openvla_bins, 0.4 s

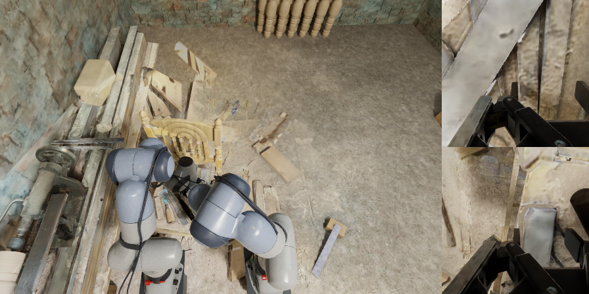R -90 375 1328, -2 37 93, -100 1 -2, 56. L -174 273 1423, -2 60 80, -80 47 -37, 68. Camera 1357, 0 -56 -83

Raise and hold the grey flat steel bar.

128 134 136 128 128 128 163 128 131 134 128 128 128 198
